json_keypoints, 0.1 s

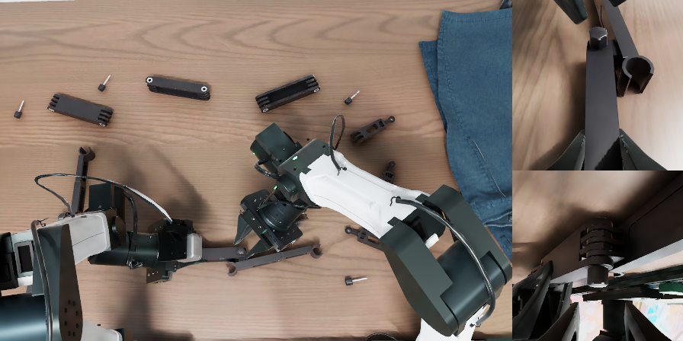R 193 53 68, -42 58 -70, -80 -60 -1, 28. L 188 136 25, 1 -81 -59, -100 -2 1, 19. Camera 30 19 907, 34 1 -94, -2 -100 -2
{"right": {"points": [243.5, -16.0, 152.0, 211.6, 67.5, 68.4, 173.5, 38.6, 67.8]}, "left": {"points": [186.2, 232.5, 95.9, 168.1, 135.1, 25.5, 207.4, 136.0, 25.1]}}

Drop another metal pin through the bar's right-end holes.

{"right": {"points": [246.6, -17.4, 157.7, 215.8, 66.8, 74.4, 177.5, 37.9, 73.2]}, "left": {"points": [186.2, 232.6, 95.9, 151.5, 134.8, 25.6, 224.0, 136.4, 25.0]}}
